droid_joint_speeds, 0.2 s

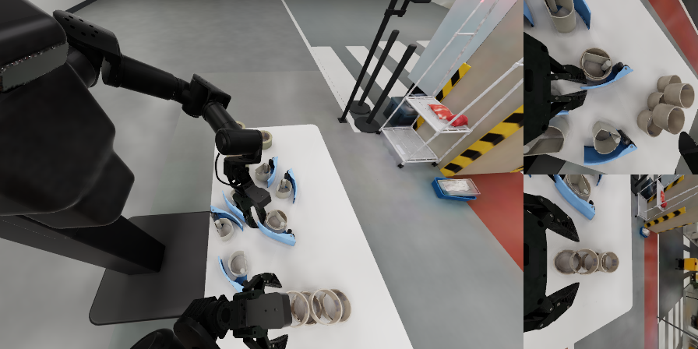R joints 2 -38 -3 -121 -80 67 -47, 471 -298 122, 64 0 -77, 0 -100 0, 95. L joints -49 26 -71 -98 77 65 27, 416 -28 34, 26 -35 -90, -80 -60 0, 17. Camera 403 -301 717, 5 60 -80, 100 -7 0

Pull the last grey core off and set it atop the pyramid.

[0.00, 0.00, 0.00, 0.00, 0.00, 0.00, 0.00, 0.00, 0.02, 0.03, -0.01, -0.02, -0.04, -0.06, -0.05, 1.00]
